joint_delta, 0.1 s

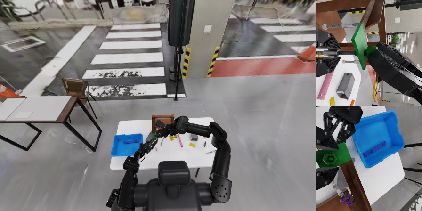R joints -96 -27 96 -97 -93 46 -3, 491 79 294, 25 55 -80, 92 -40 1, 33. L joints 7 25 -13 -103 18 2 -28, 485 88 203, 70 -70 -13, -71 -71 0, 13. Camera -84 47 1376, 65 1 -76, -2 -100 -3

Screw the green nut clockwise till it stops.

R493504514523609482648501 L500500500500500500500487
